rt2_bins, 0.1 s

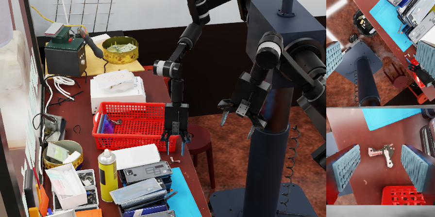R 423 54 52, 6 20 -98, 97 -24 1, 53. L 308 434 418, 16 -19 -97, 78 -58 24, 84. Camera 760 1720 1394, -14 -82 -55, -99 17 0

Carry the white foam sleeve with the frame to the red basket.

0 130 127 146 133 125 126 92 130 106 123 111 144 142 0
